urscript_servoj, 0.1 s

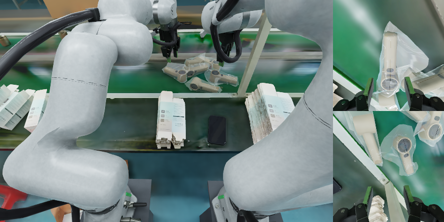R joints 8 9 -6 -122 -8 134 -48, 580 -233 190, 6 -12 -99, 84 -53 11, 54. L joints -9 55 -10 -60 1 109 -67, 716 13 101, -13 -9 -99, 80 -59 -5, 53. Camera -110 5 717, 59 4 -80, 3 -100 -3
servoj([0.1354, 0.1616, -0.1040, -2.1213, -0.1427, 2.3333, -0.8428]) # right
rq_move(95) # right
servoj([-0.1534, 0.9527, -0.1721, -1.0548, 0.0175, 1.8939, -1.1742]) # left
rq_move(97) # left

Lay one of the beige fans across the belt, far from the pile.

rq_move(98) # right
servoj([-0.1599, 0.9569, -0.1711, -1.0502, 0.0224, 1.8989, -1.1533]) # left
rq_move(99) # left
